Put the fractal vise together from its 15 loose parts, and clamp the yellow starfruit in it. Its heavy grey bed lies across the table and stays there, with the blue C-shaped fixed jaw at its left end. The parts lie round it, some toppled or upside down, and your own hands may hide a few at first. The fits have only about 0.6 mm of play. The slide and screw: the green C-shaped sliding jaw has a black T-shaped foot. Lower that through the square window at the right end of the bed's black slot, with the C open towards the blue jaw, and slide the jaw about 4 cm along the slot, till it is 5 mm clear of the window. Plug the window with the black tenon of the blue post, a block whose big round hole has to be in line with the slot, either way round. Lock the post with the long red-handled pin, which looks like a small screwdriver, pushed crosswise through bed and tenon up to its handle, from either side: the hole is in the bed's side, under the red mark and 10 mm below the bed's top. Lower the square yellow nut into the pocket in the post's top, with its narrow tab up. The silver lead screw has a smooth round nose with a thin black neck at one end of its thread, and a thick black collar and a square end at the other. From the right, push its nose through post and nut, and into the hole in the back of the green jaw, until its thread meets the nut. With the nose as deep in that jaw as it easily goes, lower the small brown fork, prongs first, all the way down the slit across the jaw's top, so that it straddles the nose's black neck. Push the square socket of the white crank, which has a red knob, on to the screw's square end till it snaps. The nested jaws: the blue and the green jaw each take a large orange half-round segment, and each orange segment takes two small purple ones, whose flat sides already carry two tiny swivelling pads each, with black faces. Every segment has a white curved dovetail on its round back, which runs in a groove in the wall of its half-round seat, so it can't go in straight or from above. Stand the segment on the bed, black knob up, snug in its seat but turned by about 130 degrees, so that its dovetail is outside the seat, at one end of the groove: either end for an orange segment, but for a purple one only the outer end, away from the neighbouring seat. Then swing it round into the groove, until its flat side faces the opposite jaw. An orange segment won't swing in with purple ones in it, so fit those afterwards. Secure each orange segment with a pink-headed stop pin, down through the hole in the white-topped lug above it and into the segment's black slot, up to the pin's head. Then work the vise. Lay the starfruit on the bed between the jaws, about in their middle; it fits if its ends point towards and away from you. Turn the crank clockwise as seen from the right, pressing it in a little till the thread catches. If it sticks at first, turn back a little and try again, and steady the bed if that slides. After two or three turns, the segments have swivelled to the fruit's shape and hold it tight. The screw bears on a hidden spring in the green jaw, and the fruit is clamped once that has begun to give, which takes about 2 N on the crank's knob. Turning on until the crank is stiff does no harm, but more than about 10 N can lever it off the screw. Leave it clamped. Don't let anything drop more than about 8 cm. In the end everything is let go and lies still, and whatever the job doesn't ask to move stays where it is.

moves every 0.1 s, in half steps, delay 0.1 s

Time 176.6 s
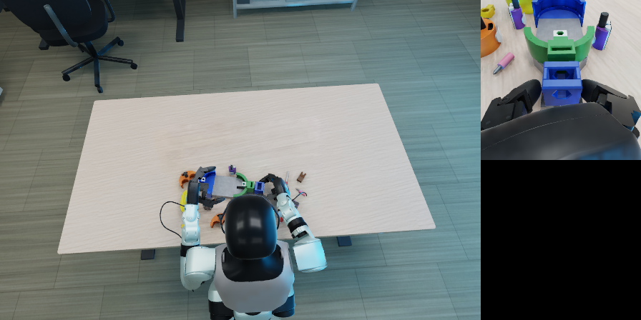C561 R515764361413548515516499599043e551731297 L476718350594506534471460587094e454736277

R499496503503500501505
R498496501503500501505
R498496501
R498496501
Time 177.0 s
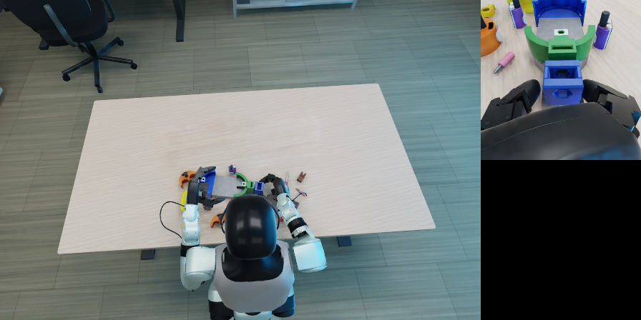C561 R515764361413548515516499599045e551732297 L476718350594506534471460587094e454736277

R498496501
R498496501
R498496501
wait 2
R506494501
R512492500
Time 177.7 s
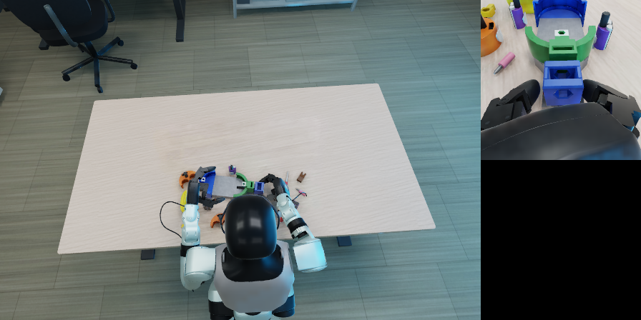C561 R515764361413548515516499599046e551732297 L476718350594506534471460587094e454736277

R523486500
R535482500501500497500
R539484499505496492500
R536488501510490486500
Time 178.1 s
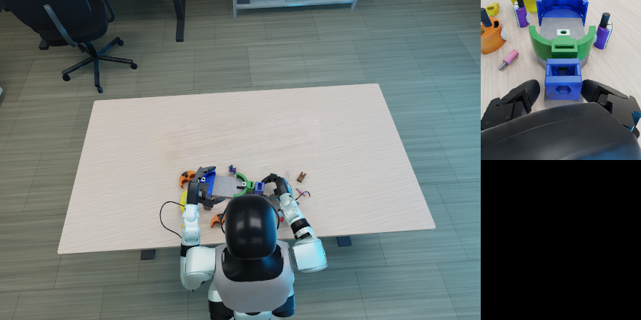C561 R518762360414549513514498599046e554731296 L476718350594506534471460587094e454736277

R525492503515484479500
R521498503519480474500
R518502506522478470500
R518502506523476469500
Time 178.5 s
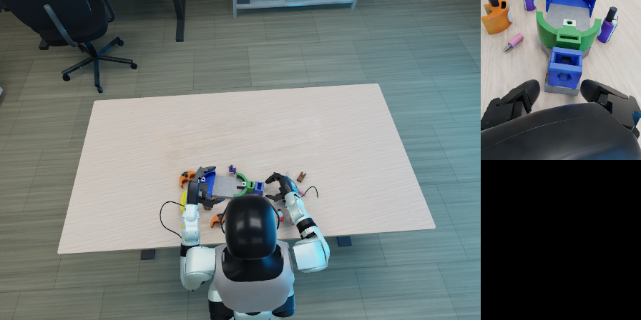C561 R522762360419558509503489599046e558729296 L476718350594506534471460587094e454736277

R520502506524478466480
R520502506524478466480
R521502508522478467485
R519500507522478470494
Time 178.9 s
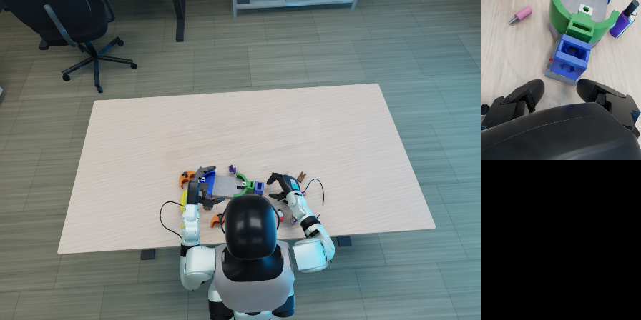C561 R525763360431572506485478596034e562727298 L476718350594506534471460587094e454736277

R521500508523478469500
R521500508523478469500
R522502510522478467500
R522500510522478470500
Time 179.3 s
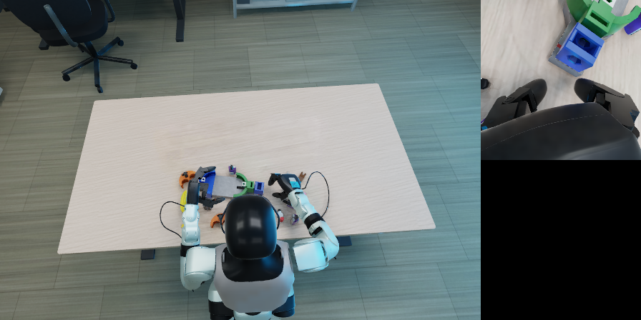C561 R528763361444583506466471589031e564725300 L476718350594506534471460587094e454736277

R524500509523478469500
R525500510525480468500
R523500511525478468500
R525500513524478466500
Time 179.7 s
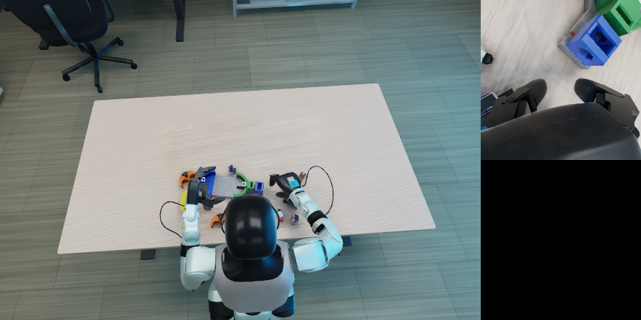C561 R531764361460591509447469579031e567723302 L476718350594506534471460587094e454736277

R525500510523478469500
R526498512523480469500
R526498512523480469500
R526498512523480469500
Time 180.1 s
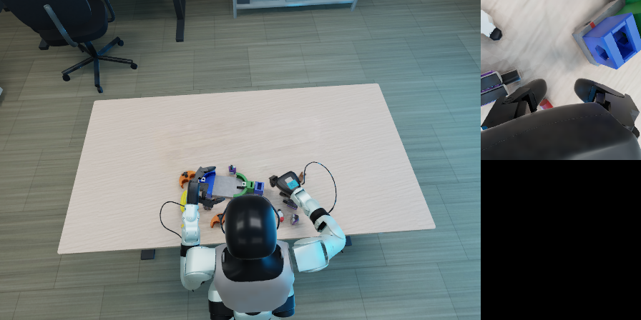C561 R534765361475596516430471566031e568720303 L476718350594506534471460587094e454736277

R527498514525480468500
R527498514525478468500
R527496514525480468500
R527496514523482469500
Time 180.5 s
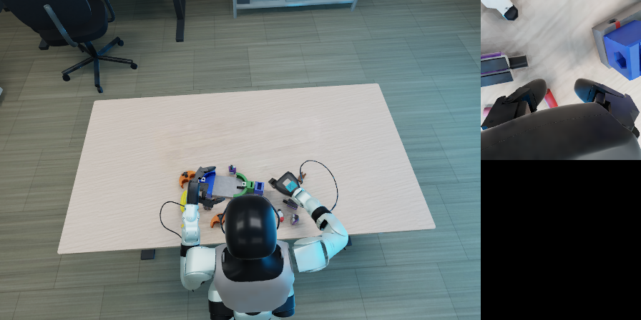C561 R537766362490596525416478550031e570718305 L476718350594506534471460587094e454736277

R526494515523482469500
R525492518526480470500
R520492513518486480500
R520492513519488481500
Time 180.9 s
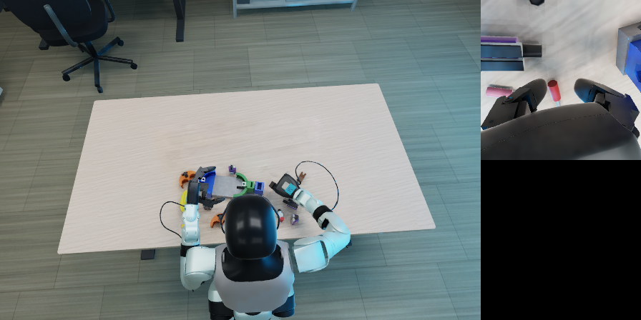C561 R540767362503593536407489536031e571717305 L476718350594506534471460587094e454736277

R521492515520488478500
R520490518519488481500
R519490516516490483500
R516490514511496491500
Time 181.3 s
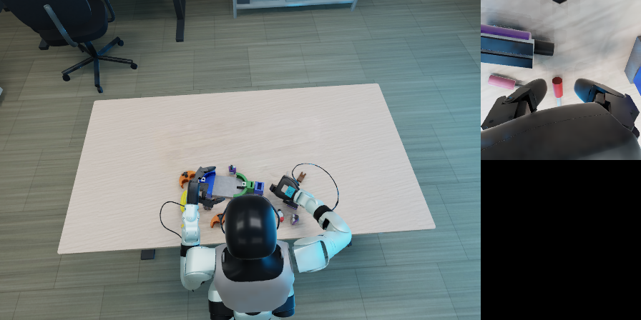C561 R541767362509590544403497526031e571716306 L476718350594506534471460587094e454736277

R516490514507502496500
R511488514506504501500
R511488514506504501500
R511488514506504501500
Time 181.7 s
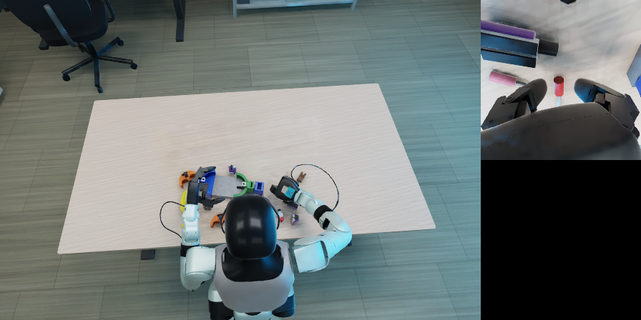C561 R542767362511588546403500523031e571716306 L476718350594506534471460587094e454736277

R511488514504506500500
R510490513
R508492509
R504496507
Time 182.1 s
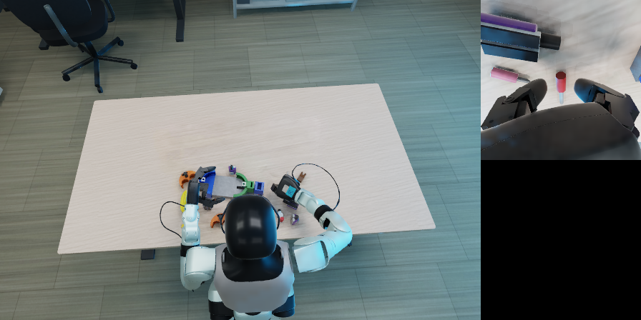C561 R543766363512588547403500525031e572715306 L476718350594506534471460587094e454736277

R502498503
hold
hold
hold
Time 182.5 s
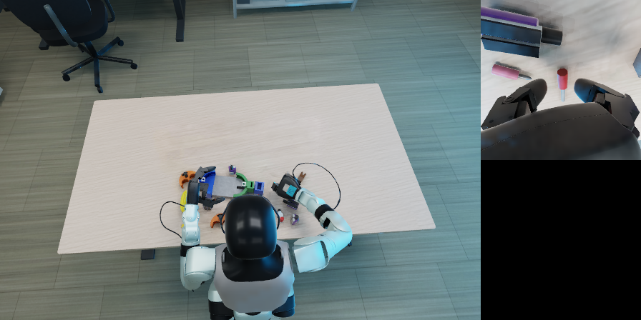C561 R543766364512587547403500526031e572715306 L476718350594506534471460587094e454736277

R499504503500498500500
R500510504500496500500
R503518508
R503524505497496499500
R503524505
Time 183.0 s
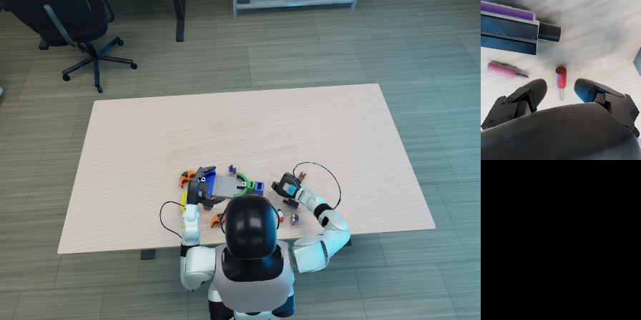C561 R543767366511587548403498525031e570716307 L476718350594506534471460587094e454736277

R504518502497496499500
R504518502
R502518503
R501518502
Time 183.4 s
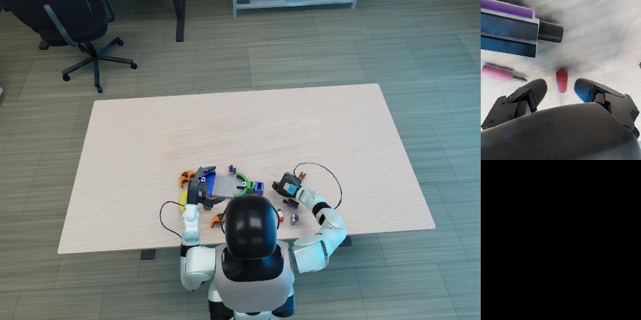C561 R544769367510587548403498524031e568717309 L476718350594506534471460587094e454736277

R500514500
R502512499
R499510498499498498470
R501508497499498498470
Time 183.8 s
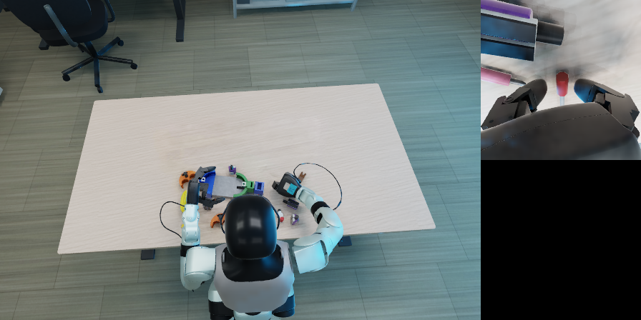C561 R544771368510587548403498524026e566717310 L476718350594506534471460587094e454736277

R498506497499498498480
R498504497499498498492
R498504497499498498492
R498504497499498498492
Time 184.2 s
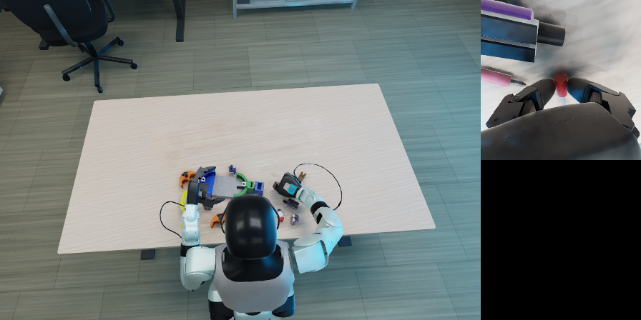C561 R544771368510587548403498524012e566717310 L476718350594506534471460587094e454736277

R498504497
R498504497
R499504498
R499504498
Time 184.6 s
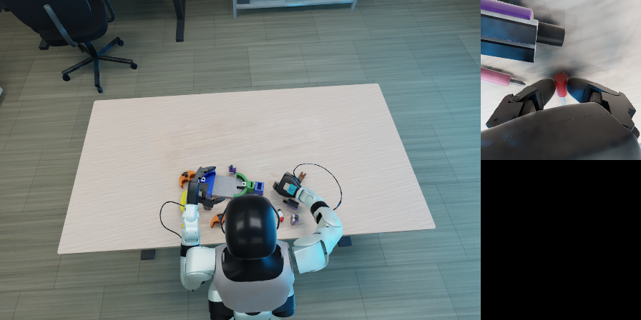C561 R544771368510587549403499523012e566717310 L476718350594506534471460587094e454736277

R501504497
R501502497
R501502497
R501502497
R501494497
R501484497
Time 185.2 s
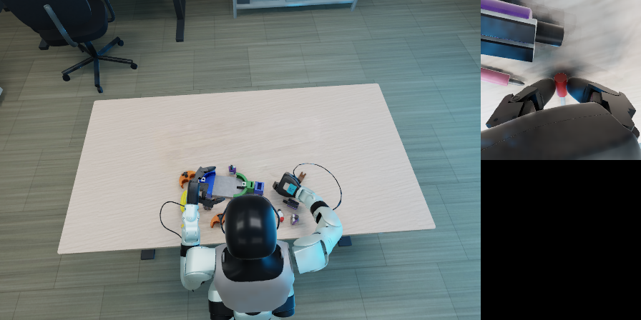C561 R544771368510587548403499523012e566717310 L476718350594506534471460587094e454736277

R500452496
R497420499
R480396491506500506492
R453394477504498510492
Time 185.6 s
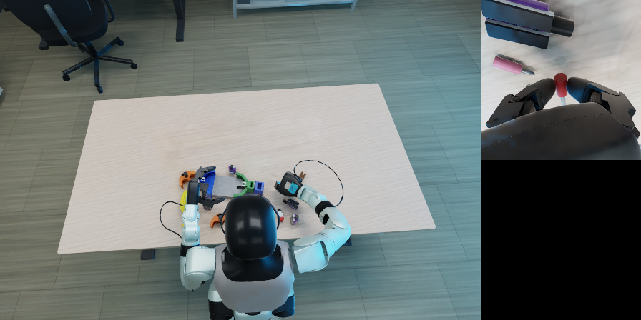C561 R545764366513588546403503522012e571714308 L476718350594506534471460587094e454736277

R443418465505496509492
R434442458505496509492
R439462458506496506492
R443470458508498505492
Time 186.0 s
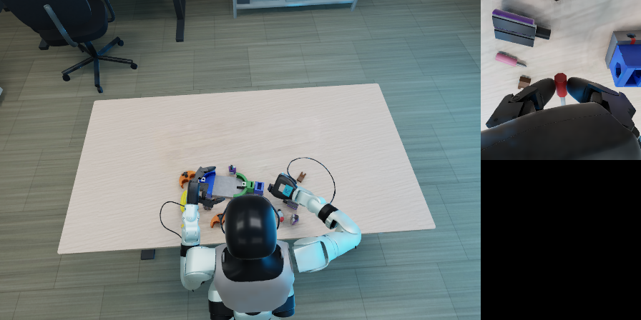C561 R536754358510588546402501519012e577711303 L476718350594506534471460587094e454736277

R445476456507498503492
R450482461507498503492
R446486458507496503492
R446492454507496503492
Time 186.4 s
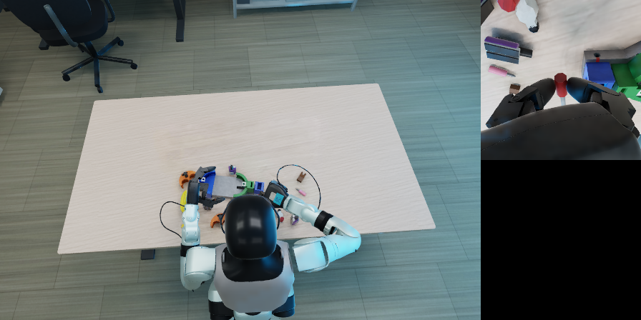C561 R527752350508588546402500517012e576713301 L476718350594506534471460587094e454736277

R443492450504494502492
R446506454506494501492
R446522454504494502492
R454528460504496502492
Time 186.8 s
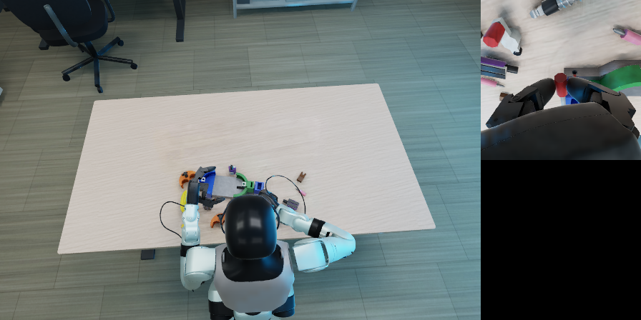C561 R517754341506588547401500514012e573718298 L476718350594506534471460587094e454736277

R473536475
R487542487
R490542492
R492536495
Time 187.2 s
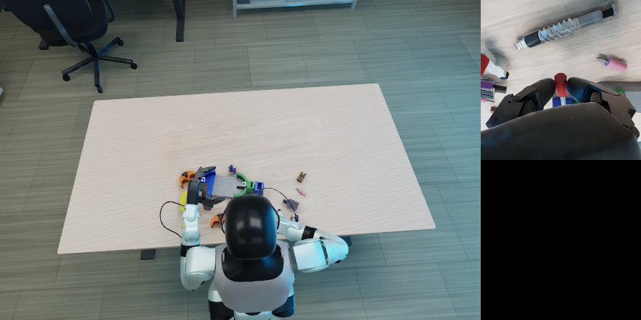C561 R512761336506588548401500512012e569723296 L476718350594506534471460587094e454736277

R495528496
R495518496e496500509
R496512498e498498513
R496512498
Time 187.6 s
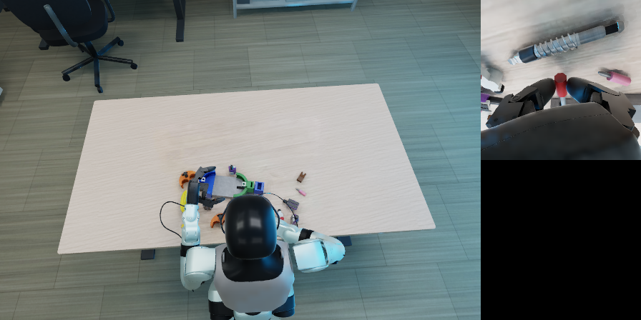C561 R512766336507587549401501512012e567725295 L476718350594506534471460587094e454736277

R497516495
R496514498
R496514498
R496510498
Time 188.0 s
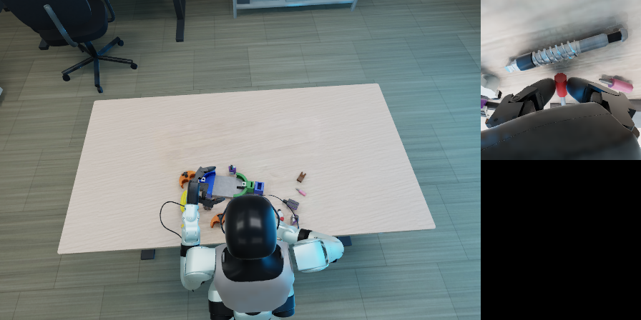C561 R512769336507587549401501512012e566725297 L476718350594506534471460587094e454736277

R496504498e499498510
R496498498e502496511
R495498496
R498498497
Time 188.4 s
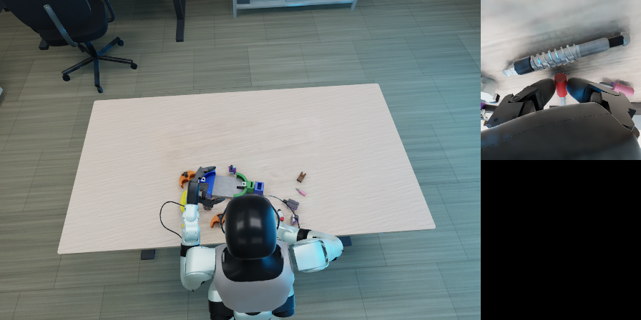C561 R511770336506587549401501512012e565725298 L476718350594506534471460587094e454736277

R497496499
R497496499
hold
hold
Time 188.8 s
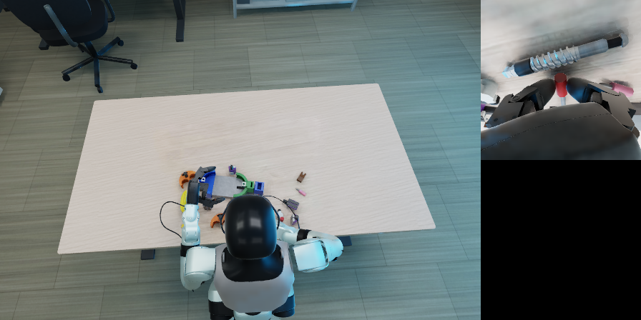C561 R511770336506587549401500512012e565725298 L476718350594506534471460587094e454736277

hold
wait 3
R500500500501502502492
R500500500502504503492
R501500502501508506492
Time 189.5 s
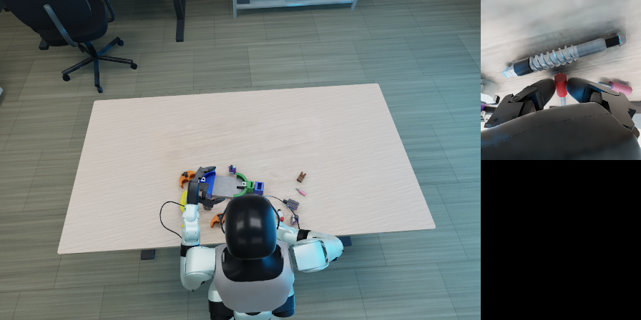C561 R511770335505587549401499513012e565725297 L476718350594506534471460587094e454736277

R500500504501512509492
R500500507503514508492
R500500507503512508492
R501500506502506503492e498498508
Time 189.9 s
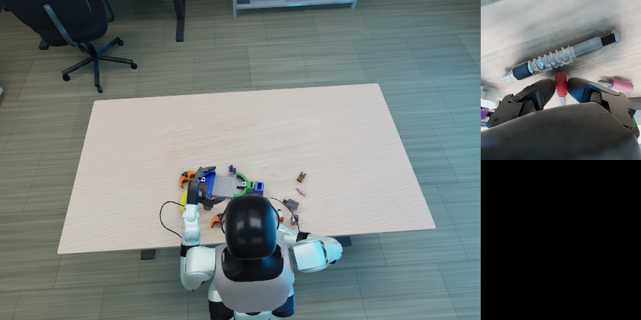C561 R511770335504587549402494519012e565726296 L476718350594506534471460587094e454736277

R500500504e500496512
hold
R501504497
hold
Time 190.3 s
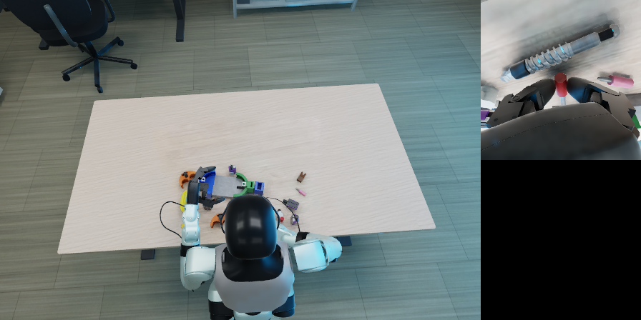C561 R511770336504587550402493520012e565726297 L476718350594506534471460587094e454736277

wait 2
R500498504
R501498509
R503498512
R504500514
R504498514
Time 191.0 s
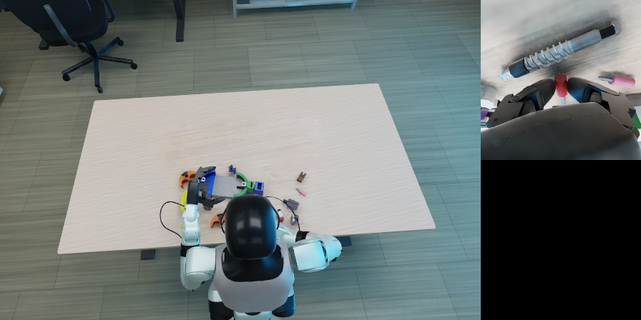C561 R511770337504587549402493520012e564726297 L476718350594506534471460587094e454736277

R503498512
R502498511
R503498512
R502498515
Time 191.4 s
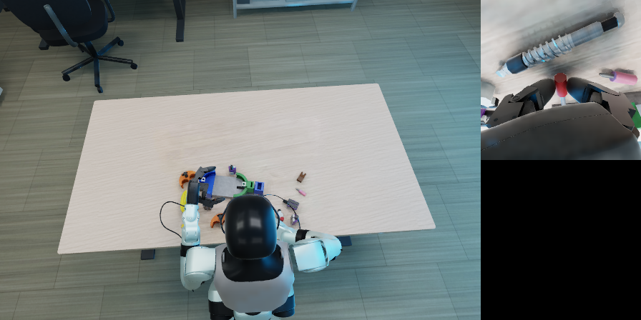C561 R512770338504587549402493520012e564726298 L476718350594506534471460587094e454736277

R503498520
R503498517
R503498512
R502498511
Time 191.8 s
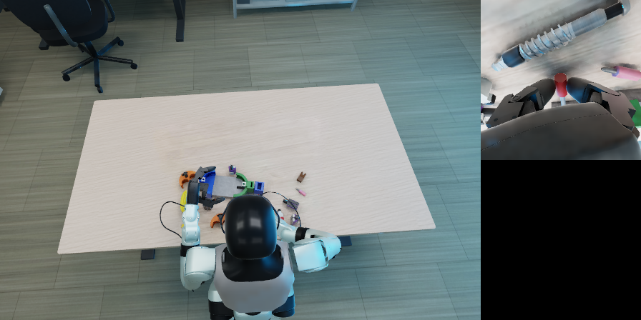C561 R512770340504587549402493520012e564725299 L476718350594506534471460587094e454736277

R503498512
R501498513
R501498513
R502498515
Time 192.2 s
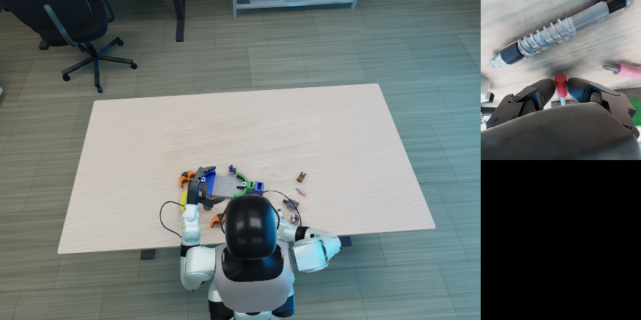C561 R512770342504587549402493520012e564725300 L476718350594506534471460587094e454736277

R502498518
R503498520
R503498520
R503498520
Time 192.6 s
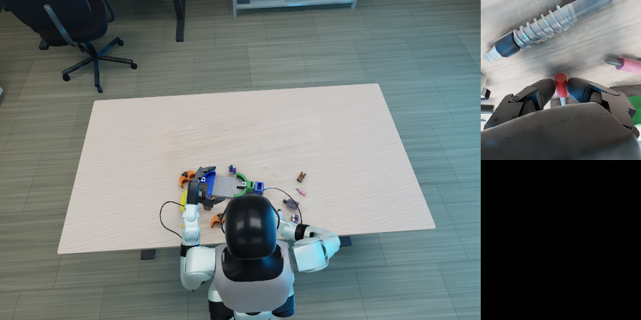C561 R513770344504587550402493520012e564725301 L476718350594506534471460587094e454736277

R503498520
R502498518
R502498515
R501496513
